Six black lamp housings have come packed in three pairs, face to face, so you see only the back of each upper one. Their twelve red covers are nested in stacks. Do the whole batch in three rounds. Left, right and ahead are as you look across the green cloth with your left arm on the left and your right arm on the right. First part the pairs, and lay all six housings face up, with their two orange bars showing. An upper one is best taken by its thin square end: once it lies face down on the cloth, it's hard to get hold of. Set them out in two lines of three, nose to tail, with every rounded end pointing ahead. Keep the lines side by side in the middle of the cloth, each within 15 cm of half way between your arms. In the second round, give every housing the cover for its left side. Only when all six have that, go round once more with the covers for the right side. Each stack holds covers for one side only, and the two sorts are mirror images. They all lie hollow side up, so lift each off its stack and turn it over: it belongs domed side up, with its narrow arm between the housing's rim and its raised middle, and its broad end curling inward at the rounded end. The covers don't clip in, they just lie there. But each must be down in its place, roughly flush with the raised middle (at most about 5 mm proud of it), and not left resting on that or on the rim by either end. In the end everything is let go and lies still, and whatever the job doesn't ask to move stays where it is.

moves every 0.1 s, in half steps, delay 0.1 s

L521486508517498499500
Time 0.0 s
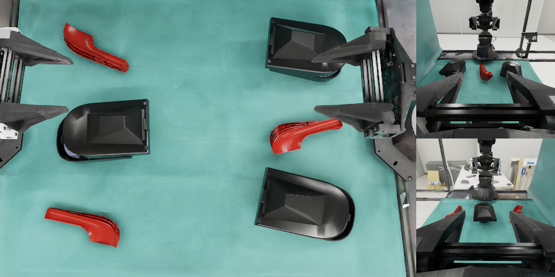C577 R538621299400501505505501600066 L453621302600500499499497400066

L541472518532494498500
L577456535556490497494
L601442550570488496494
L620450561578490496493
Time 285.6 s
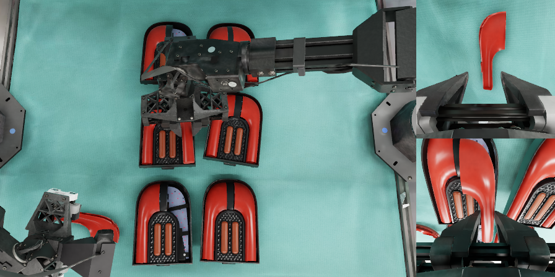C577 R489678296504597476600497505019 L439680254504597524482524405049

hold
R500510504507504504490 L509514505500500500490
R498524511514508508490 L518526509500498500490
R503538511516508508490 L528544515500498500480
R507548507514504504490 L536556522500496500485
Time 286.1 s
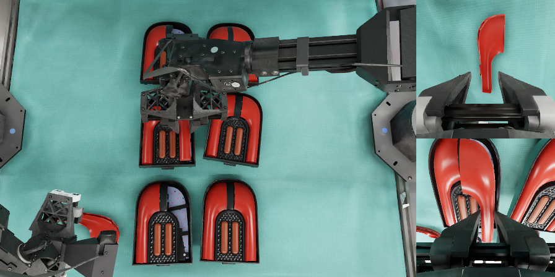C577 R488679298498598481600502500019 L441684254504597524482524405034

R509536496509500501490 L525542520500496500491
R510528495 L513532517
R510522492 L506528513
R511518493 L502522513
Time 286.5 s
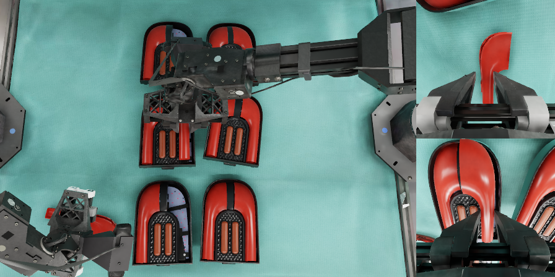C577 R488682299496599484600504499019 L444690256504597524483524404026

R511518490 L503512511
R512518488 L501504510
R512516484 L502502508
R512516484 L502502508
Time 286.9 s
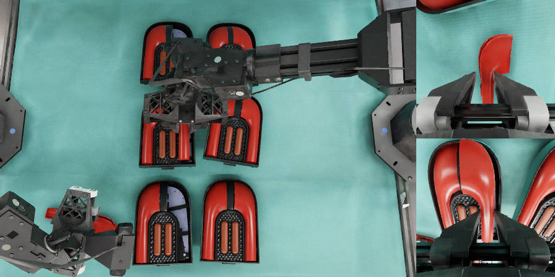C577 R488683299496599484600504499019 L444692256505597524483524404026

R511516486 L502502508
R511516490 L500502507
R511516493
R511516493500498496514 L499500502499500502474
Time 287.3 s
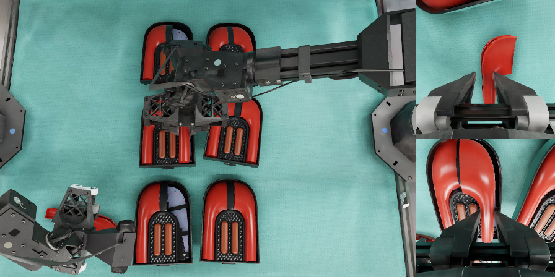C577 R488683298496599484600504499019 L444692257504597524484524404026

R511516493500498496512 L499500502499500502474
R509510494501498498510 L500500500500500500487
R507508497
R503506499
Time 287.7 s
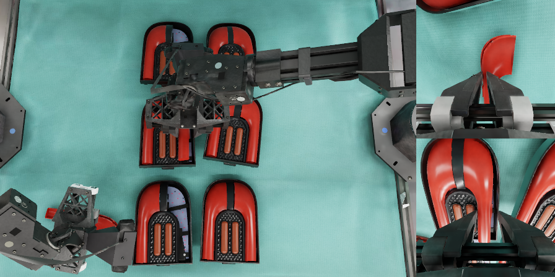C577 R489684297497599485600503499030 L444692257504597524484524404005

hold
R500484500500500500508 L500484500
R500468500500500500508 L500468500
R500456500500500500513 L500452500
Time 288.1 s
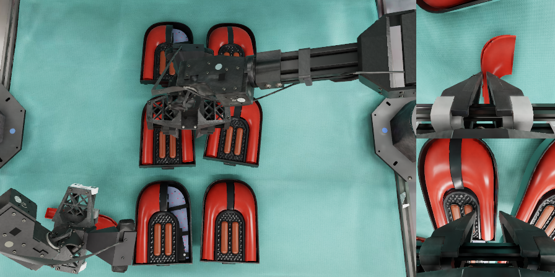C577 R490684297498599485600502500036 L444692258503597525484525404005

R493448500501500503509 L505444496
R490458501500500504505 L508456491
R491474499 L509472489
R491484499 L509482489
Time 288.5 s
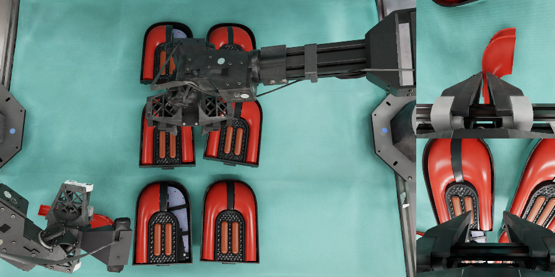C577 R490679297499599485600501500046 L443686259502597526483526405005

R491486499 L508484491
R491486499 L508484491
R493488500 L508486491
R493490500 L507488493
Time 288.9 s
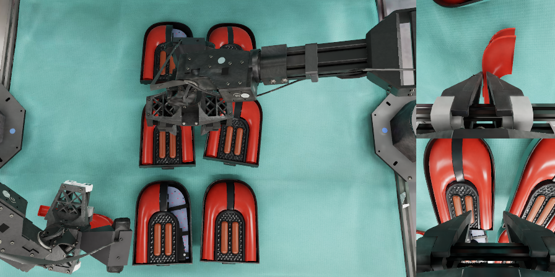C577 R490678297499599485600501500046 L443685258503597525484525405005

R495494501 L503494495
R497496501 L502496497
hold
hold
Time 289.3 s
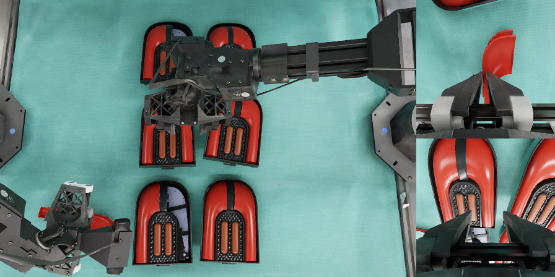C577 R489677297498599485600502500046 L444684258504597524484524404004

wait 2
R510478499500500512500 L507484507490492497496
R520454498498500522500 L515470514480484490496
R547428500501504545500 L530446532463470480496
R567416506503506560500 L537436551454458472496
R562430517508510571500 L545432560451452465496
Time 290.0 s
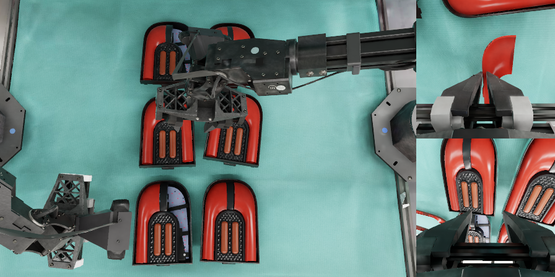C577 R493666296478596485598522498046 L448677260511599509496510401004

R552456527514514574500 L551438562451448461496
R535484535516518573500 L559448561455446459496
R521492539519518573500 L565454563459446456496
R513492529517514571500 L572460567463444457496
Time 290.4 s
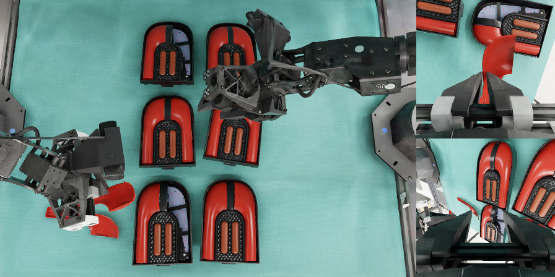C577 R501652301435576496576565492046 L458664270536592488525477406004

R509488520516510573500 L575464569463444457496
R512484500511502575500 L580468572463444457496
R517478484511494575500 L584470577463446454496
R524476468506486567500 L586474578461448453497
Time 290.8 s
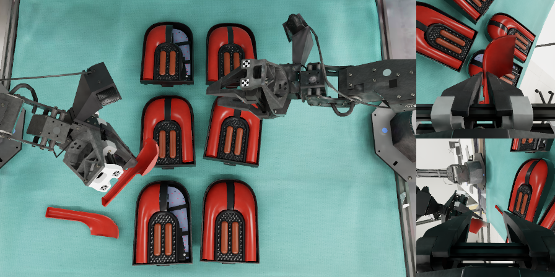C577 R503644305407536507536593494046 L472656281565574485544447427004

R529482459502484558500 L586480578458450453497
R525504466501486533500 L576490572461458460497
R515524479501492510500 L550502549470474472497
R510532487501496498500 L550502549468480469497
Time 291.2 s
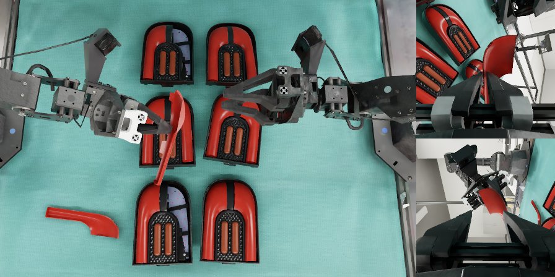C577 R507635300400500501500600496046 L488648294588547493541417462004

R505538491501496494500 L551498555460482462497
R504540493501496494500 L552492565450480455497
R503540495502498492500 L536494557455486463497
R504540498503500490500 L521498543462492470497
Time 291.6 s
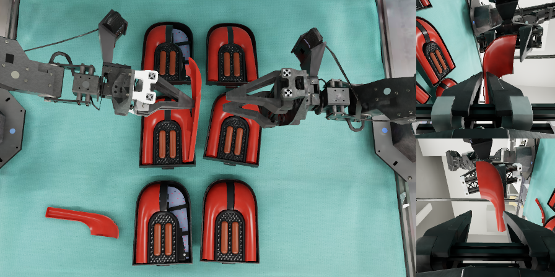C577 R507634299400498499498600495046 L497644302597524495523404487004

R503542499502500489500 L510510522479496485497
R502542497503500490500 L501518510491498495497
R504532498502500492500 L497522501
R501516498 L497522501
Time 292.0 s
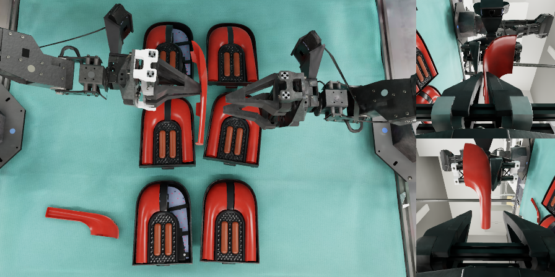C577 R508638299400501500501600496046 L499642306599512495512401500004

R501508498 L496524502
R500506500 L497524501
R500504500 L497516501
L499510502
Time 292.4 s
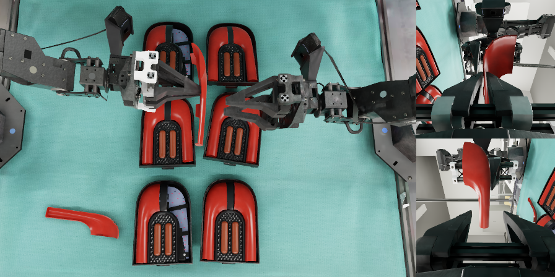C577 R508639299400503500503600496046 L499644306599513495513401500004

L499506502
hold
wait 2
R486498496500500493494
R470496491499502486494
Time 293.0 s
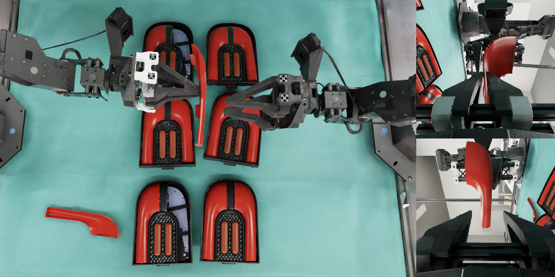C577 R508641299400505500505600496044 L499645306599513495513401501004

R450488486499502483494
R437478480498502485500
R449478488498502492500
R465486493
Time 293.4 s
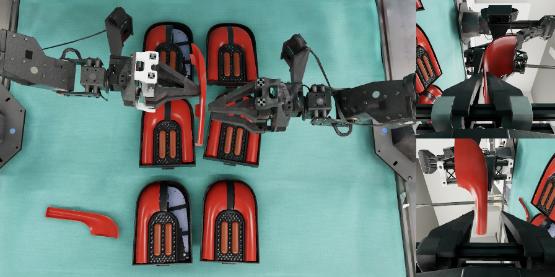C577 R500641297401516501516599496039 L499645306599513495513401501004

R478488498
R487488499
R491486499
R491486499
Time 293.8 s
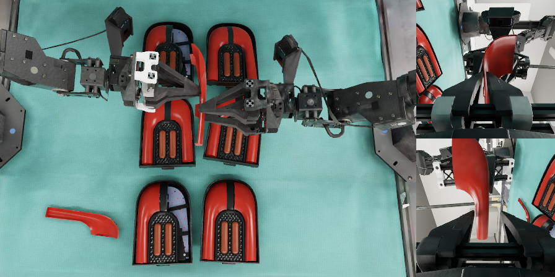C577 R498641296402517502517598495039 L499645306599513495513401501004

R491486499500498504462
R491486499500498504462
R496492500501500503476
R497494501499500502482 L500494500
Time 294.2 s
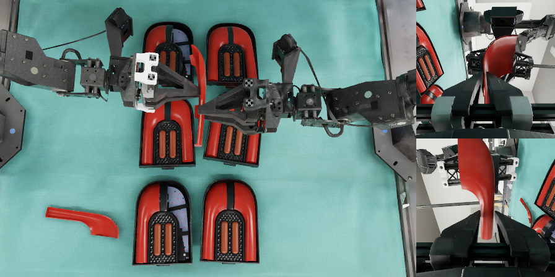C577 R497640296401516501516599495019 L498646306599514495514401500004

R497496501499500502482 L501494498
R497496501499500502482
R497496501 L500496500498500499514
R497496501 L500496500498500499506
R497494501 L501496498
L501496498
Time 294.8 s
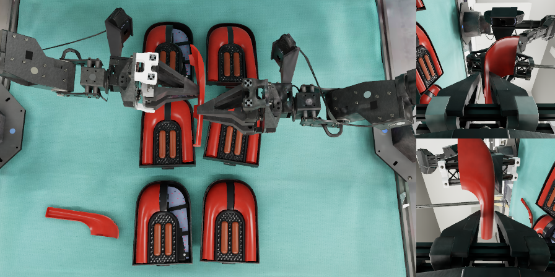C577 R497639296401516501516599495019 L498646306599514495514401500011

hold
hold
hold
L476496497503500502508
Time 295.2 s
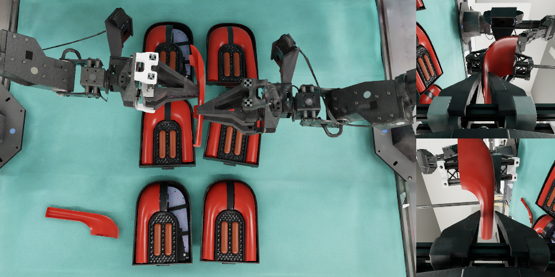C577 R497640296401516501516599495019 L498646306599514495514401501009

L449492495507502504508
R493512526505508489490 L430506465526508523508
R488524551507514476490 L426524436545516541500
R485544589507520450490 L423536411555528552500
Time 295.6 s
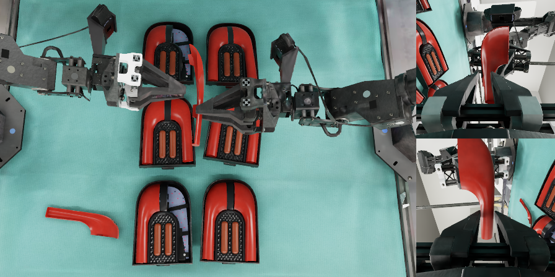C577 R496641298402521504521598497019 L489645303597525495524404487019

R489560618507522431490 L419542399556536555500
R499558614498512422490 L409544407554542554500
R507548593493506428490 L403542410554546554500
R507534554488496446490 L435528442531532538500
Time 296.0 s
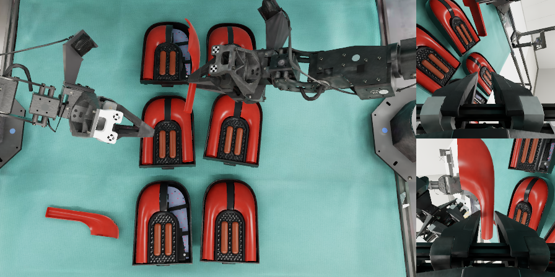C577 R493650315417554513554584495019 L476650289584553489542422454019

R504518533476484450490 L436528440524534538500
R502510524466476444490 L429534436529540541500
R496508530464468436490 L417542421537554546507
R491508541465464434490 L415548420540558550507
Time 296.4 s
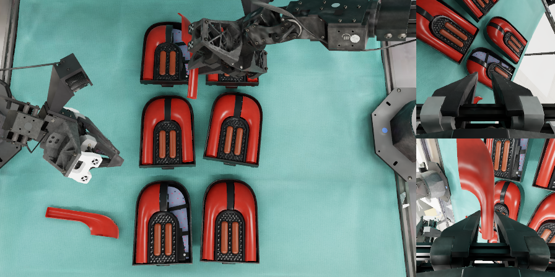C577 R493654322440580496580560494019 L463655279565574483545444430020

R480538560474472428490 L423554430543556549510
R473568579484480422490 L427560435544556550507
R484590579493490428490 L437568438550556549511
R498594572498498438490 L445572441552554548508
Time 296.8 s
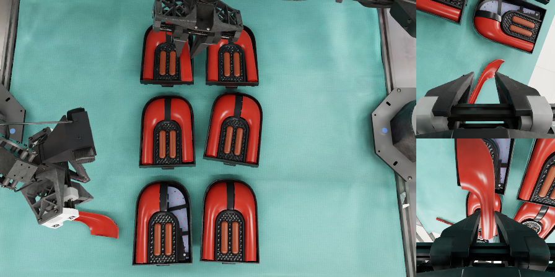C577 R488664332481595477598520502019 L449664267535593487529476407032

R507568546500502462490 L450580444555552545512
R506542525499502483490 L453586446558550543508
R502510508 L461574460550542533509
R501496503 L469560470541534525505
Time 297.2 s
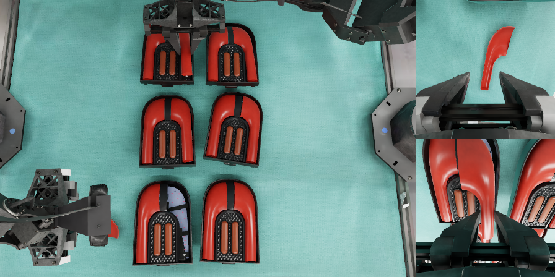C577 R488678340503597476600498503019 L440677258509599511501511401046

R502488501 L485532486525520513500
R503488502 L494516494513510506500
R504486500 L498504499506504501500
R504486500
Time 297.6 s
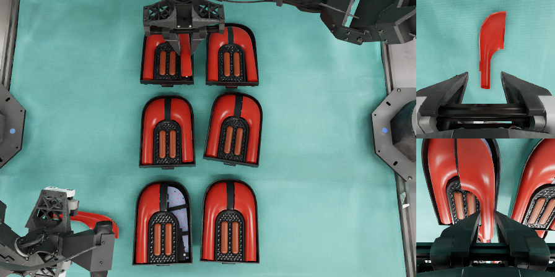C577 R488679340503597476600498503019 L438682255503597522489522403049

R503488499 L497504501
R502488501 L498504499
R500488500
R500490500
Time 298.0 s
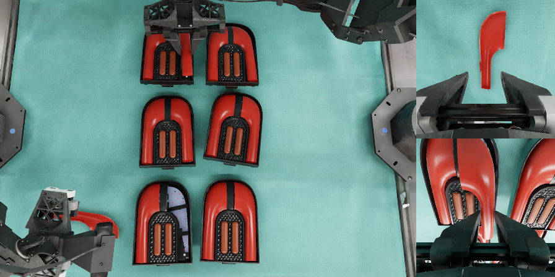C577 R489679340503597475600497503019 L438682255503597524488524404049

R500490500
R500490500
R500492500
hold
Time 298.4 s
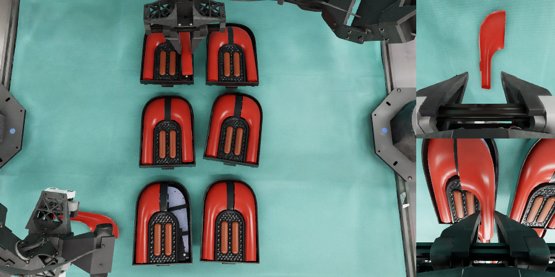C577 R488677340503597476600498503019 L438682255503597524488524404049

hold
hold
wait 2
R500514500507504500490 L510512506500500500490
R499526502513508501490 L520526510500500500490
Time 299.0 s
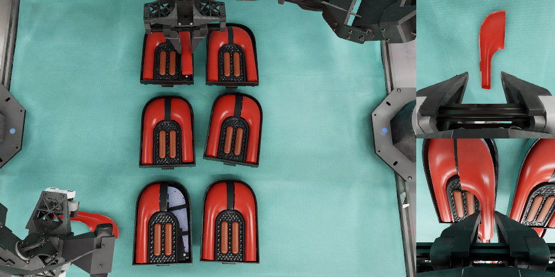C577 R489677340502597476600498502019 L438682255503597524487524404047

R500536500513508501490 L531544519500500500480
R499540495512504500490 L538556526500500500485
R498530492507500500490 L526542523500498500491
R497518489 L513534522
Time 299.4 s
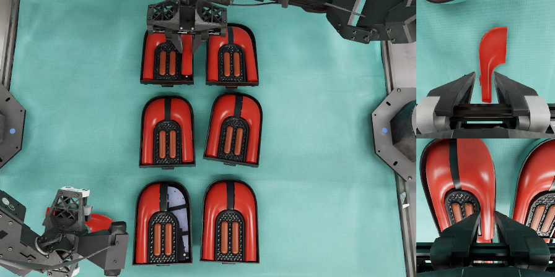C577 R489683342500599483600499496019 L443690257504597524487524404026

R500514488 L500532519
R500510488 L496526518
R498508487 L495516516
R499508486 L496510514
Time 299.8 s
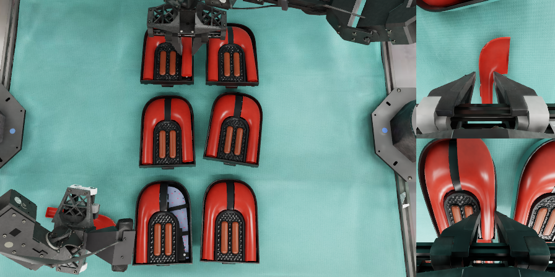C577 R489683342500599484600500496019 L444693257504597523486524404026

R500508481 L495508516
R500506481 L495506516
R500508481 L495506516
R500506481 L498504511
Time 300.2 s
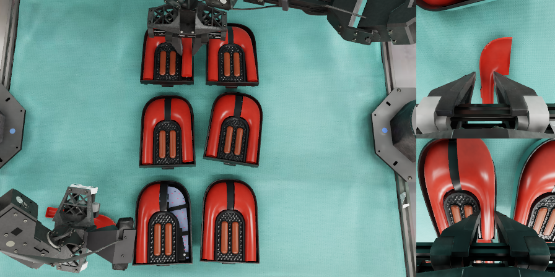C577 R489683342500599484600500495019 L444694258504597524487524404026

R497508482 L497502505
R497506482499498497514 L498500503501500503474
R499508483499498497512 L499500502499500502474
R498506487498498499510 L500500500500500500487
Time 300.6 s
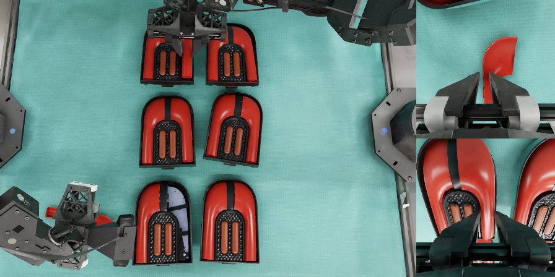C577 R489683341500599484600499496025 L444694259503597524487524404010

R501506498 L500500500500500500495
R502504508 L498500499500500500495
R504504509 L498500499500500500495
R504488509501502498509 L498484499
R503472507500500500509 L498468499
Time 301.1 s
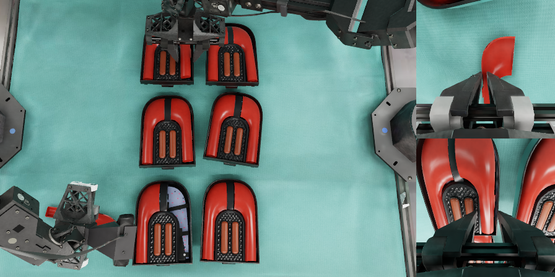C577 R488684339501599483600499497032 L443694259503597524487524404006

R500458507500500500512 L501454498
R495448509501502503508 L503446495
R493454507502502504505 L508456491
R493468507 L510472487
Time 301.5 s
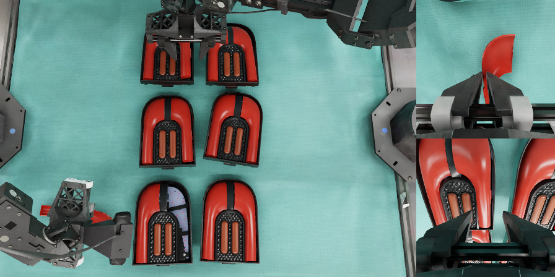C577 R489680338503598482600496497046 L442689260501597526487526404004

R494478510 L509482489
R494480510 L509484489
R495482509 L509484489
R496484507 L509486489
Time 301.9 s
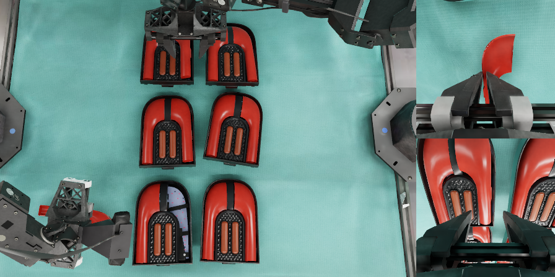C577 R489678339503598483600497497046 L442688260502597526487526404004

R499490506 L508490491
R498496503 L503492495
L502496497
hold
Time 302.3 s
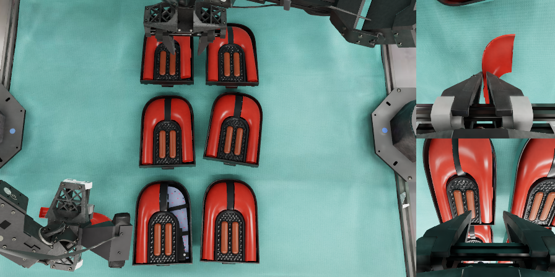C577 R489677339502599483600498497046 L443686259503597524487524404004

hold
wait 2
R497504512502500501500
R495508527503500502500
R490516550506498506506
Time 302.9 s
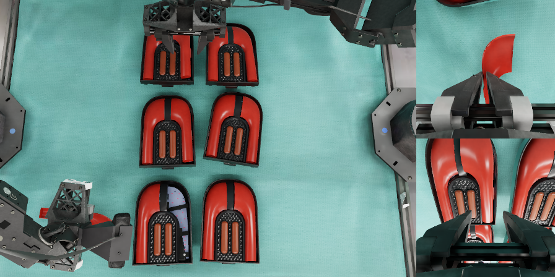C577 R488676340501599484600499496046 L443686259503597524487524404004

R488526565506498506506
R490538571505498503507
R492538563506500501500
R492536547
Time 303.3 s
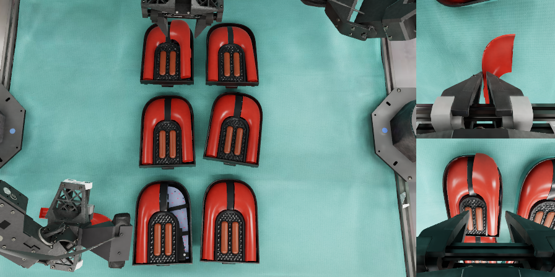C577 R486676351496599489600504496054 L443686259503597524487524404004

R495540532503498499500
R496542521
R498542515
R499538513500496500500
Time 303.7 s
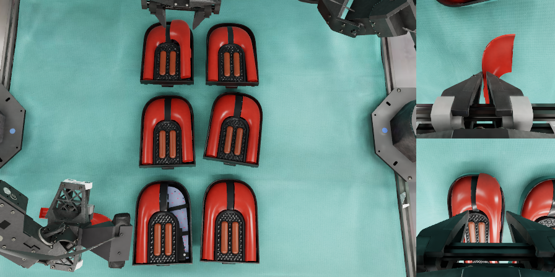C577 R484679356494599491600505496055 L443686259503597524487524404004

R499536509
R502540504
R505544499
R507544497497498493500
